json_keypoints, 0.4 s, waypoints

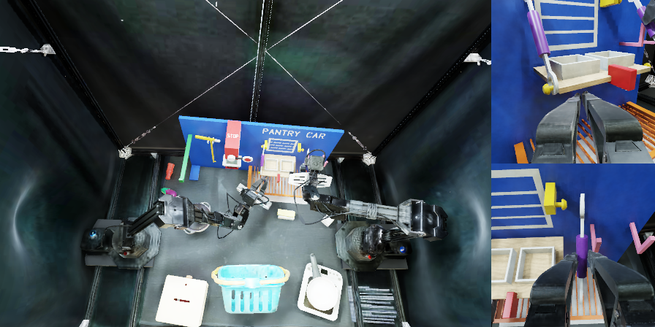R 259 -210 257, 88 -6 -48, -7 -100 0, 10. L 243 -67 168, 82 -55 19, -56 -83 2, 0. Camera -231 66 1244, 45 -4 -89, 1 -100 5
{"right": {"points": [153.8, -203.1, 314.7, 259.8, -195.1, 257.2, 257.8, -225.0, 257.2]}, "left": {"points": [144.7, -1.1, 144.9, 237.0, -74.9, 168.1, 248.2, -58.3, 167.8]}}

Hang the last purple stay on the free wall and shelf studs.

{"right": {"points": [165.5, -201.4, 305.3, 271.1, -198.3, 247.5, 269.9, -218.3, 247.6]}, "left": {"points": [146.7, -2.7, 152.7, 238.8, -76.5, 176.4, 250.0, -59.9, 176.2]}}
